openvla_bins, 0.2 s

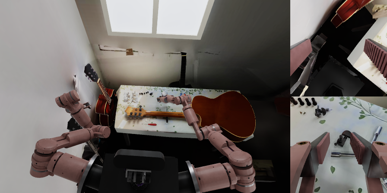R 132 10 1415, -25 -6 97, 92 -34 22, 35. L -428 107 1170, 3 24 97, 79 -60 12, 81. Camera 1252, 0 -52 -85

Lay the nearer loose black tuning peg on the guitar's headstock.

127 128 132 128 128 128 112 128 128 128 128 128 128 253
